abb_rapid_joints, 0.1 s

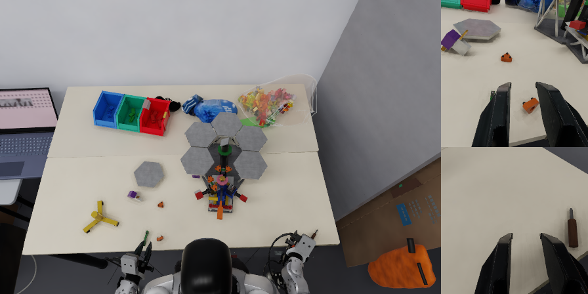R joints 51 -49 -18 -40 74 2 -33, 178 -323 59, 79 -38 -48, -49 -86 -13, 25. L joints 63 37 15 -36 -46 -19 -23, 146 220 86, 95 -23 -22, -20 -97 13, 21. Camera -16 -21 1102, 47 -2 -88, -1 -100 1
T_ROB_R: MoveAbsJ [51.1,-49.0,-18.0,-40.1,73.7,1.9,-32.6], vmax, fine, tool0;
T_ROB_R: g_MoveTo 24.6;
T_ROB_L: MoveAbsJ [62.7,37.1,15.2,-35.6,-46.2,-19.0,-22.6], vmax, fine, tool0;
T_ROB_L: g_MoveTo 21.5;

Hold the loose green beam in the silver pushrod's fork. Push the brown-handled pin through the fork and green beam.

T_ROB_R: MoveAbsJ [53.1,-46.4,-16.8,-39.1,71.4,0.9,-33.8], vmax, fine, tool0;
T_ROB_R: g_MoveTo 24.7;
T_ROB_L: MoveAbsJ [63.9,36.1,15.9,-29.8,-43.3,-20.9,-24.6], vmax, fine, tool0;
T_ROB_L: g_MoveTo 21.1;
